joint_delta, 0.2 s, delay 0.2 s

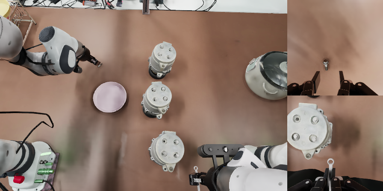R joints 72 -44 28 -160 21 125 80, -53 -173 250, 1 13 -99, 2 -99 -13, 7. L joints -8 21 -19 -140 -22 182 -145, 525 296 49, 30 -23 -93, 59 81 -1, 41. Camera -2 20 838, 37 -1 -93, 2 -100 2

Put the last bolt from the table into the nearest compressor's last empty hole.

R500500500500500500500493 L483506517509500499506500
